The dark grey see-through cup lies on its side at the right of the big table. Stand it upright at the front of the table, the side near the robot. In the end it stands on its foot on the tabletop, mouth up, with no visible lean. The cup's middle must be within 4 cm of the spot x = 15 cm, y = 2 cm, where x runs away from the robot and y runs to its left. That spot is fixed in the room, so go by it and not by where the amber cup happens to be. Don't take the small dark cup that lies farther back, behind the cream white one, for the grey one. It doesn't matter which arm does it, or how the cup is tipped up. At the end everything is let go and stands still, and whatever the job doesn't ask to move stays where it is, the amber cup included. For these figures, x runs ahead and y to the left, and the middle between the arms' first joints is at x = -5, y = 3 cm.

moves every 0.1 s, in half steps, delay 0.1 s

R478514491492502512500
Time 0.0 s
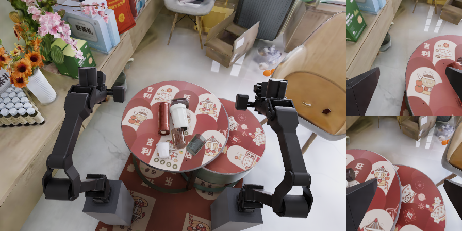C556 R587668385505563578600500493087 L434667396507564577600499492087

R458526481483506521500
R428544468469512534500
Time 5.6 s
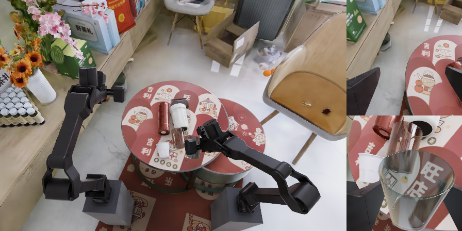C556 R525716354449575541585536538061 L434667396507564577600499492087

R447498462567462501490
R447500462563468504490
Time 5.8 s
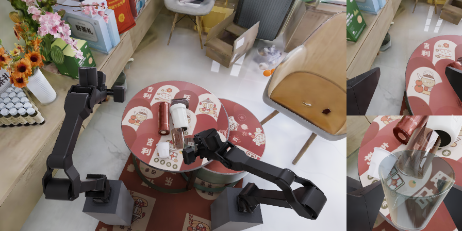C556 R520716351442564550578526558061 L434667396507564577600499492087

R452502468558474505490
R465512475546484507490
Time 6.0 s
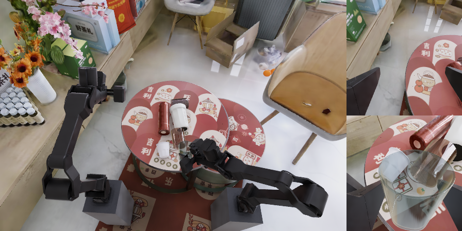C556 R513717346433549556568510572061 L434667396507564577600499492087

R475520482536492506490
R488522492519498507490
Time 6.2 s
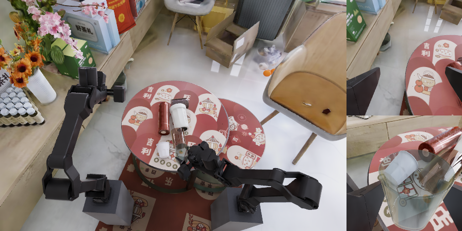C556 R511719345430540560566502575061 L434667396507564577600499492087

R496520499509502507490
R500514502
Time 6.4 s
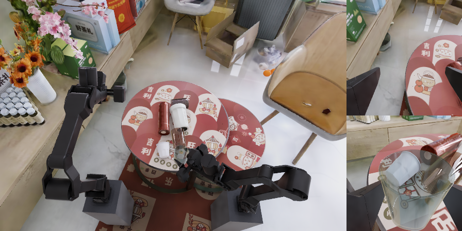C556 R510721344430536561566500575061 L434667396507564577600499492087

R498504498
hold
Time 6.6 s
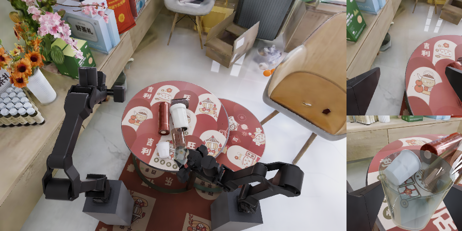C556 R510721344430535562566500575061 L434667396507564577600499492087

hold
hold
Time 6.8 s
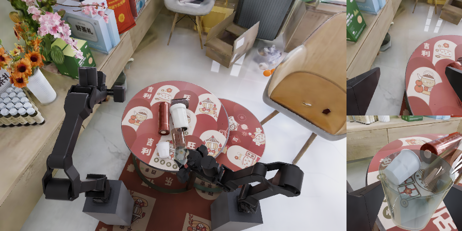C556 R510721344430535562566500575061 L434667396507564577600499492087

R500504500
R498506502
R500508500
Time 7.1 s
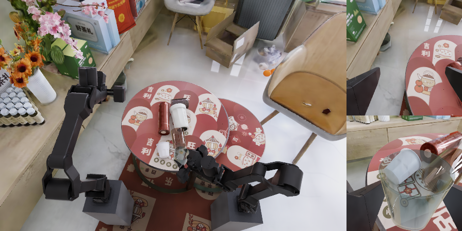C556 R510722344430535562566500575061 L434667396507564577600499492087

R500506500
R500506500
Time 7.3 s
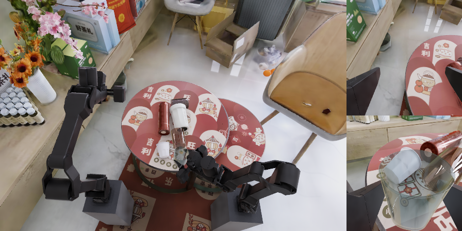C556 R510723344430535562566500575061 L434667396507564577600499492087

R498508500
R500510500
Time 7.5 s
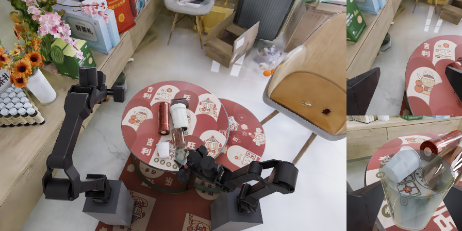C556 R510723344430535562566500575061 L434667396507564577600499492087

R500508498
R500506498
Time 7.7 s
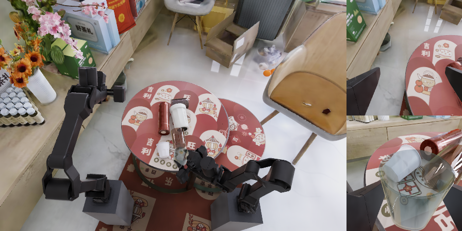C556 R510724345430535562566500575061 L434667396507564577600499492087

R502510500
R500500500
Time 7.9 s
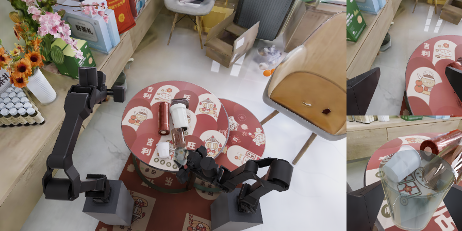C556 R510724345429534562566500575061 L434667396507564577600499492087

R500500500
hold
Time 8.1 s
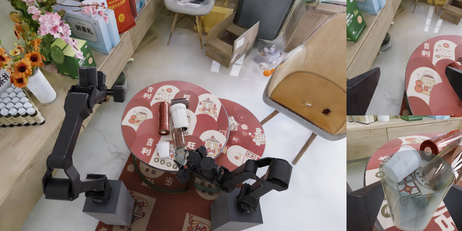C556 R510724345430534562566500575061 L434667396507564577600499492087

hold
hold
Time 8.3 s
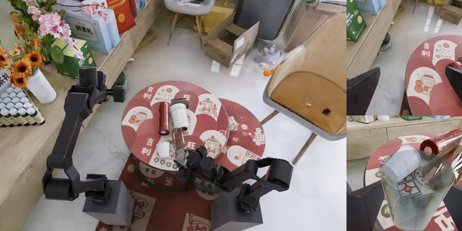C556 R510724345430535562566500575061 L434667396507564577600499492087

R500502500500500502526
R500502500500500500526
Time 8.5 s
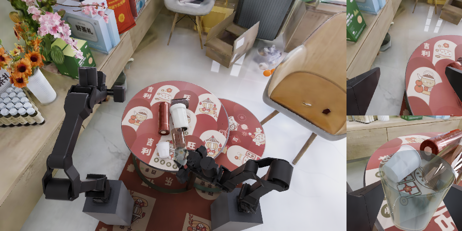C556 R510724345430534562566500575062 L434667396507564577600499492087

R502502500500500500525
R500500498500500500505
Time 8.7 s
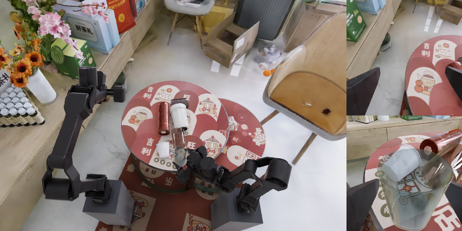C556 R510725345430535562566500575085 L434667396507564577600499492087

hold
hold
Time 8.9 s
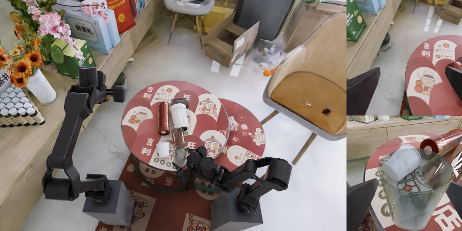C556 R510724344430535562566500575086 L434667396507564577600499492087

hold
hold
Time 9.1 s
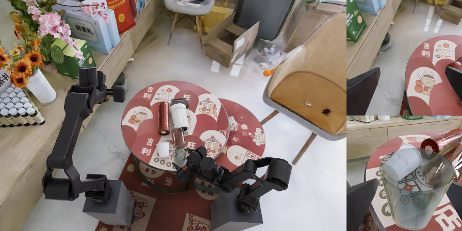C556 R510724344429535562566500575086 L434667396507564577600499492087

R509484494497500496500
R516466487492500491500
R528438475485500482500
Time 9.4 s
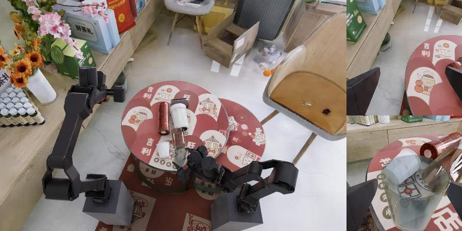C556 R512721343431538561566500575086 L434667396507564577600499492087

R535416468478500477500
R535402468475500474500
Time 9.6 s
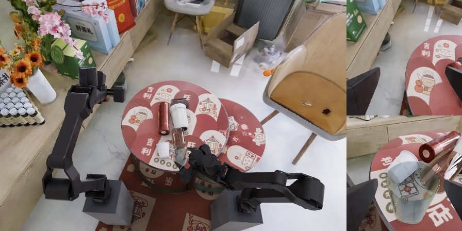C556 R514715341433544559566500575086 L434667396507564577600499492087

R532398472477500473500
R523416480483498481500
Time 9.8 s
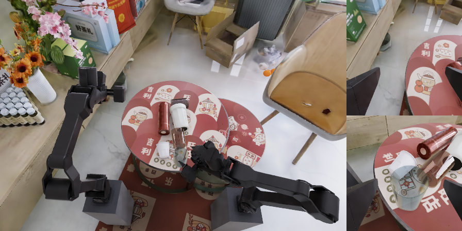C556 R517705339438555556567500574086 L434667396507564577600499492087

R516442485487498486500
R507474493493500493500
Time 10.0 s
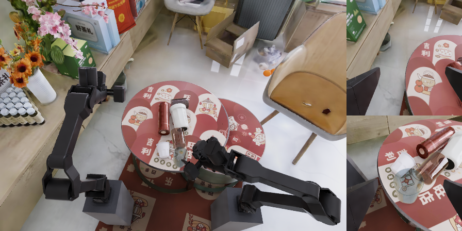C556 R520696336441563551566501575086 L434667396507564577600499492087

R502490498
R502504500
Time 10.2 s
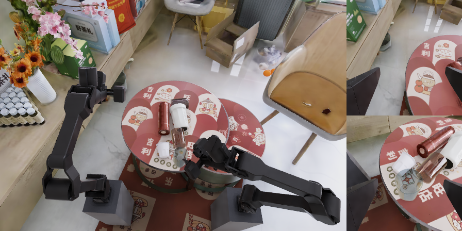C556 R520695336442564550566501575086 L434667396507564577600499492087

hold
hold
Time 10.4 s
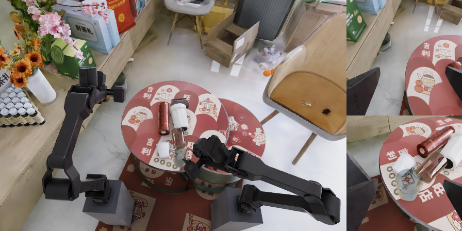C556 R520695336442564551566501575086 L434667396507564577600499492087

hold
hold
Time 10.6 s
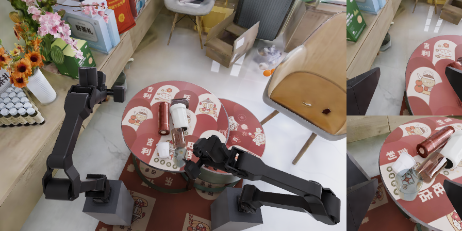C556 R520695336442564551566501575086 L434667396507564577600499492087

hold
hold
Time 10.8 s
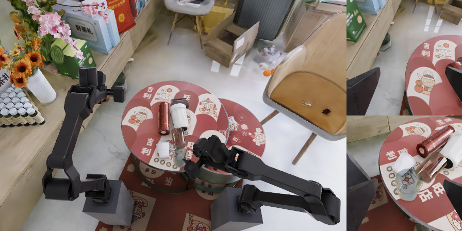C556 R520695336442564551566501575086 L434667396507564577600499492087

hold
hold
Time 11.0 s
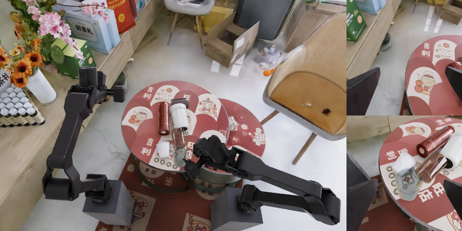C556 R520695336442564551566501575086 L434667396507564577600499492087

hold
hold
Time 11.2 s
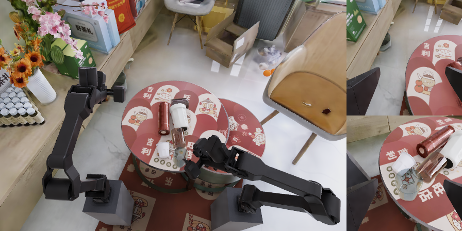C556 R520695336442564550566501575086 L434667396507564577600499492087

hold
hold
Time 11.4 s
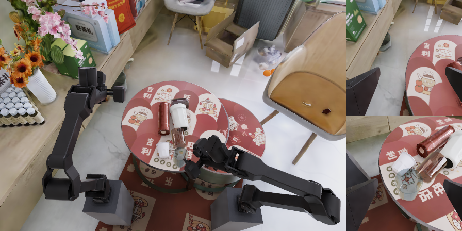C556 R520695336442564550566501575086 L433667396507564577600499492087

done
